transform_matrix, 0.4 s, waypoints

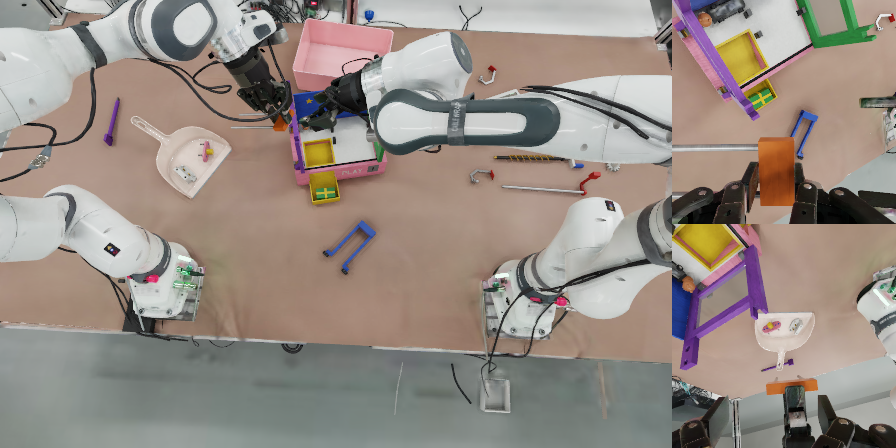R 289 91 412, 13 75 -65, -94 30 16, 73. L 286 159 384, -23 -38 -90, -23 -87 43, 29. Camera -207 10 1090, 32 1 -95, 5 -100 1
right matrix: -0.317 -0.939 0.130 0.289 -0.588 0.302 0.750 0.091 -0.744 0.162 -0.649 0.412; gripper: 0.073
left matrix: 0.946 -0.229 -0.230 0.286 -0.304 -0.874 -0.380 0.159 -0.114 0.430 -0.896 0.384; gripper: 0.029

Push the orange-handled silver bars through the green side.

right matrix: -0.313 -0.941 0.132 0.294 -0.584 0.300 0.754 0.102 -0.749 0.159 -0.643 0.412
left matrix: 0.946 -0.205 -0.249 0.306 -0.290 -0.881 -0.375 0.159 -0.143 0.427 -0.893 0.379; gripper: 0.000
